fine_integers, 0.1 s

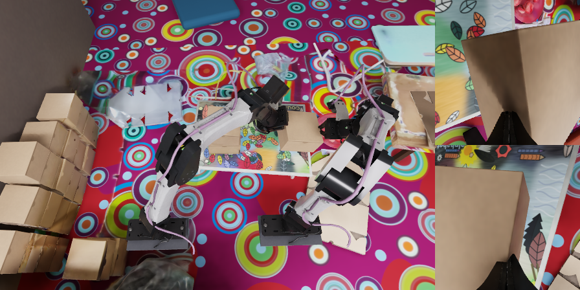R 298 -349 165, 44 42 -79, 17 -91 -38, 0. L 304 -213 182, 11 -58 -80, -14 -81 57, 0. Camera -138 8 919, 46 0 -89, -3 -100 -2
29772,-34888,16514,-26289,-1006,-6705,0,30433,-21250,18223,25138,-1346,2002,0

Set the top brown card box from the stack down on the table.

29870,-33836,12750,-25456,-991,-6744,0,30970,-23242,14125,24575,-1696,2269,0
